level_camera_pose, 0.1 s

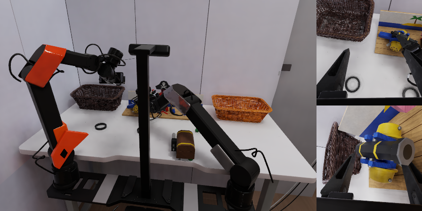R -101 465 1049, -29 35 89, 54 83 -15, 71. L -212 292 935, -3 52 86, 100 1 3, 85. Camera 520, 0 41 91, 100 -1 0
R475616512471535589554583485071 L447573484497552586600501503085

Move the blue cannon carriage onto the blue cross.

R475617513471535589554583485031 L447573484497551586600500503084
